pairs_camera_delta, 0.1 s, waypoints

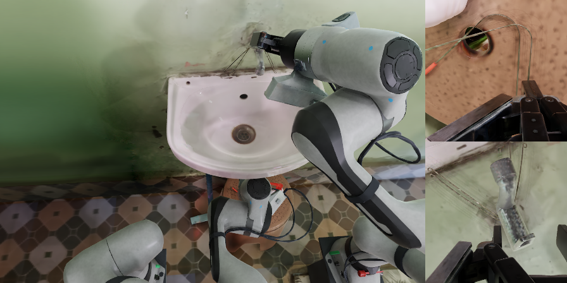R 119 -218 678, -36 -36 86, -89 -13 -43, 55. L 127 222 1172, -1 27 96, -64 74 -21, 2. Camera 1511, 4 -51 -86

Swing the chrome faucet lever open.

R: position x=+2 y=+2 z=+1 rotation rx=+0.1 ry=+0.5 rz=+0.2 grip=+1 | L: position x=+2 y=+1 z=+1 rotation rx=+0.3 ry=+0.0 rz=+0.7 grip=-2
